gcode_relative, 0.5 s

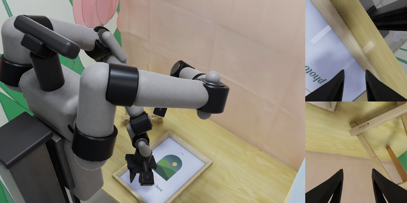R 439 8 196, 28 34 -90, -41 89 20, 40. L 158 -87 51, -33 3 -94, -74 60 28, 29. Camera -323 -573 1097, 55 46 -69, 65 -76 0

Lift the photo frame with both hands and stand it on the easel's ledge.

T1 G91 G1 X-12.1 Y-55.3 Z-23.4 A-2.9 B6.1 C-4.8 S39.6
T2 G91 G1 X9.5 Y14.3 Z-1.4 A-1.2 B0.6 C-10.0 S29.7
